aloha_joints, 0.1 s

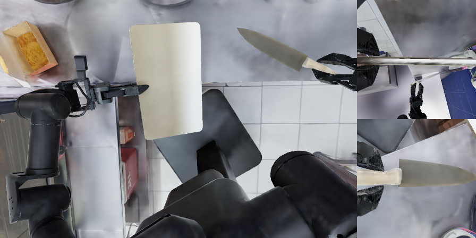R joints 69 -18 -56 -110 -13 3 64, 70 -528 137, 48 28 -83, 50 -87 0, 26. L joints -49 28 -64 -67 62 62 -63, 327 -19 132, -42 -86 -28, -33 -14 93, 14. Camera 249 -161 868, -10 14 -98, -55 -83 -6
[-0.847, 0.487, -1.115, -1.162, 1.080, 1.084, -1.107, 0.15, 1.197, -0.319, -0.979, -1.918, -0.219, 0.048, 1.120, 0.27]

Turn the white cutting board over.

[-0.588, 0.589, -0.985, -1.205, 1.234, 0.928, -1.074, 0.00, 1.197, -0.319, -0.979, -1.918, -0.219, 0.048, 1.120, 0.00]
